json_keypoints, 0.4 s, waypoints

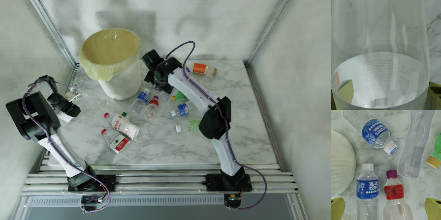R 430 9 184, 47 8 -88, -36 -89 -28, 82. L 365 479 36, 13 -7 -99, -51 -86 0, 61. Camera -110 -9 851, 51 -1 -86, -1 -100 1
{"right": {"points": [372.6, -1.1, 289.6, 448.1, 54.2, 198.8, 410.9, -36.4, 170.1]}, "left": {"points": [350.0, 488.2, 154.6, 344.7, 444.7, 35.8, 386.0, 514.0, 36.0]}}

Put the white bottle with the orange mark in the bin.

{"right": {"points": [403.7, -4.9, 209.0, 464.7, 28.1, 98.6, 406.5, -54.6, 88.6]}, "left": {"points": [335.3, 476.6, 294.1, 382.2, 453.0, 184.3, 394.8, 491.6, 189.0]}}
